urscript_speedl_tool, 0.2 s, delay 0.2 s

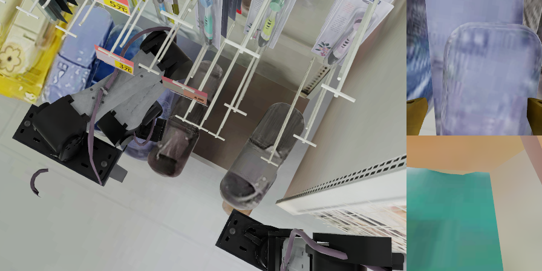R 510 680 50, 40 56 72, 87 2 -50, 94. L -175 1361 285, 9 94 32, 96 0 -28, 94. Camera 1477, 0 98 18, 100 0 0

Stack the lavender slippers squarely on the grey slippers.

speedl(in_tool([0.000, 0.000, 0.000, 0.00, 0.00, 0.00]), a=5) # right
rq_move(0) # right
speedl(in_tool([-0.013, -0.002, 0.035, 0.00, 0.00, 0.00]), a=5) # left
rq_move(1) # left
